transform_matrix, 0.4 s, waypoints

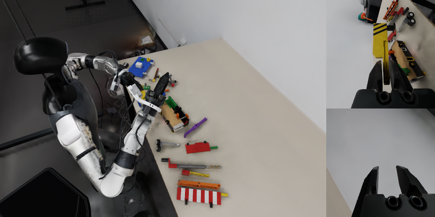R 320 -117 377, 70 50 51, -17 -58 79, 28. L 274 54 179, 49 -82 -31, -30 18 -94, 10. Camera 117 -545 792, 26 58 -77, 92 -40 0
right matrix: -0.694 -0.170 0.699 0.320 0.643 -0.583 0.497 -0.117 0.323 0.795 0.514 0.377; gripper: 0.028
left matrix: -0.820 -0.301 0.486 0.274 -0.549 0.179 -0.816 0.054 0.159 -0.937 -0.312 0.179; gripper: 0.010

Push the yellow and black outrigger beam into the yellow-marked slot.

right matrix: -0.784 -0.329 0.526 0.287 0.620 -0.414 0.666 -0.073 -0.002 0.849 0.529 0.389
left matrix: -0.910 -0.006 0.414 0.273 -0.399 0.284 -0.872 0.067 -0.112 -0.959 -0.261 0.156; gripper: 0.000
